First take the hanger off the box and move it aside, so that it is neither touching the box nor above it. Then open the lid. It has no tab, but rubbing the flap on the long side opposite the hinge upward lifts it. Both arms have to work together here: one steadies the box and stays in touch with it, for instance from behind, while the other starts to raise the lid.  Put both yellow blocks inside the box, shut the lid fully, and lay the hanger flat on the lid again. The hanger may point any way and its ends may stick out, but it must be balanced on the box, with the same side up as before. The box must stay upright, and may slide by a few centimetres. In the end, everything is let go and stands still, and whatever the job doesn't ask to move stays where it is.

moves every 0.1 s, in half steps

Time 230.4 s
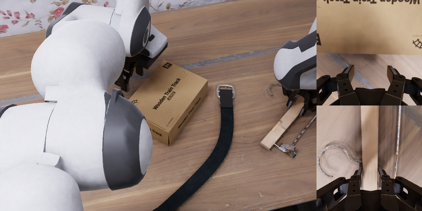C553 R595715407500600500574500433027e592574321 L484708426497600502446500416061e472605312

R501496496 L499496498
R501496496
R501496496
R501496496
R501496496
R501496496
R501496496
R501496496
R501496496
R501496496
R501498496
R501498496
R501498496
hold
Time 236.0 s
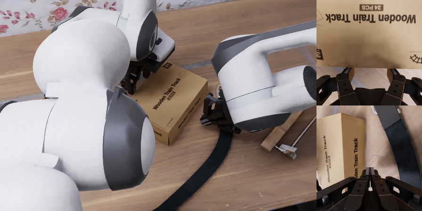C553 R531710394449580532569560459001e619592329 L489708423498600502446500416061e473602311

R451524542504508516499 L497496497
R455502542502508509499e488540528
R461488543503508503499e464504517 L496502501
R473484538504508499499 L498502501
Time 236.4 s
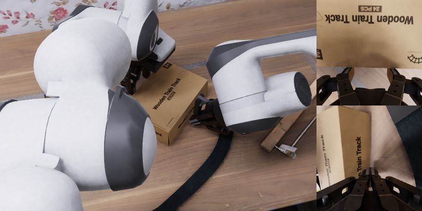C553 R524713397445577532565564459001e622603334 L489707422497600502446500416061e473601311

R484486527502506499499
R499492520502506499499
R503490518 L506502502
R505492518 L506502502
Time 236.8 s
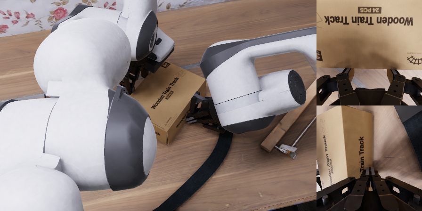C553 R523713398445577533565564458001e620602335 L488707422497600502446500416061e473601311

R503490518 L506502502
R504492516 L506502502
R503492513 L506502500
R501492511 L505504497
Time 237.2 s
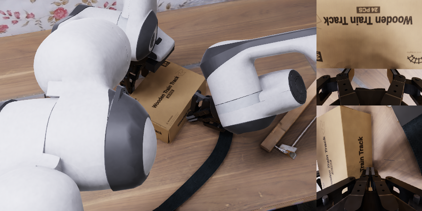C553 R523713399446577534564564458001e620602335 L488707423497600503446501416061e473601311

R500492508 L505504497
R496494505 L505504497
R496494505 L505504497
R495494505 L505504495
R495494505 L505504495
R497474503 L505504495
R497452503502498501499 L505504495
